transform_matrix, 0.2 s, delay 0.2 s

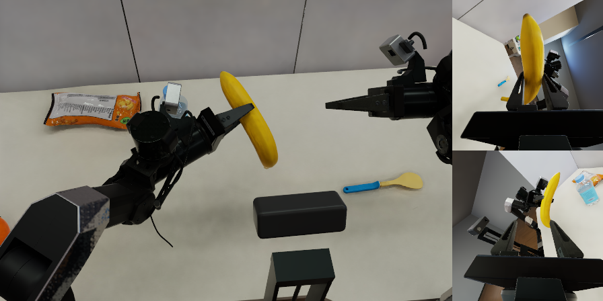R 282 -128 300, 0 100 1, 65 0 -76, 68. L 314 21 258, 50 -87 4, -33 -15 93, 33. Camera -180 93 854, 57 -5 -82, -8 -100 0
right matrix: 0.760 0.650 0.004 0.282 -0.008 0.003 1.000 -0.128 0.650 -0.760 0.008 0.300; gripper: 0.068
left matrix: 0.800 -0.334 0.498 0.314 0.478 -0.147 -0.866 0.021 0.362 0.931 0.042 0.258; gripper: 0.033

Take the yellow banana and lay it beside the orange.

left matrix: 0.819 -0.216 0.532 0.308 0.473 -0.272 -0.838 0.074 0.326 0.938 -0.121 0.244; gripper: 0.000
